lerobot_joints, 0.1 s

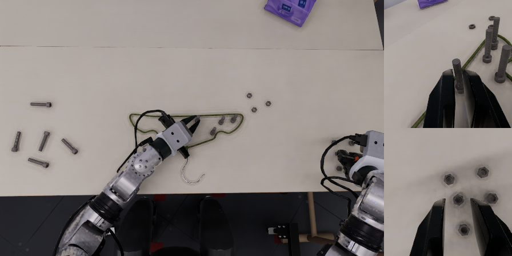R joints -26 -45 -18 15 3 70 39, 325 -364 44, 58 -3 -82, -7 -100 -1, 25. L joints -17 18 -28 6 -7 9 -12, 351 14 40, 76 -60 -26, -65 -74 -19, 10. Camera 151 24 719, 26 -1 -97, 15 -99 5
{"right_j1.pos": -25.9, "right_j2.pos": -44.6, "right_j3.pos": -18.2, "right_j4.pos": 15.1, "right_j5.pos": 2.8, "right_j6.pos": 69.7, "right_j7.pos": 39.5, "right_grip.pos": 30, "left_j1.pos": -17.2, "left_j2.pos": 18.4, "left_j3.pos": -27.9, "left_j4.pos": 5.7, "left_j5.pos": -6.6, "left_j6.pos": 8.7, "left_j7.pos": -12.2, "left_grip.pos": 12}

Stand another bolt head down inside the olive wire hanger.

{"right_j1.pos": -25.9, "right_j2.pos": -44.6, "right_j3.pos": -18.2, "right_j4.pos": 15.1, "right_j5.pos": 2.8, "right_j6.pos": 69.7, "right_j7.pos": 39.5, "right_grip.pos": 30, "left_j1.pos": -17.0, "left_j2.pos": 18.1, "left_j3.pos": -27.8, "left_j4.pos": 5.5, "left_j5.pos": -6.6, "left_j6.pos": 9.4, "left_j7.pos": -11.8, "left_grip.pos": 26}
